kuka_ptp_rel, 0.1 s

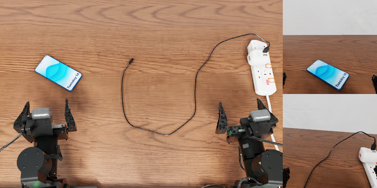R joints -4 0 1 -6 -9 -4, 240 -238 186, 99 9 -9, 9 -99 7, 95. L joints 6 0 2 -8 -1 5, 238 279 185, 99 12 -11, 11 -99 -10, 94. Camera 23 25 889, 34 0 -94, 1 -100 0

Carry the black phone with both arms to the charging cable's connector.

R: PTP_REL {A1 4.26, A2 2.58, A3 -0.02, A4 2.15, A5 4.08, A6 0.26}
L: PTP_REL {A1 -0.69, A2 4.59, A3 -0.11, A4 4.26, A5 -1.48, A6 -0.62}
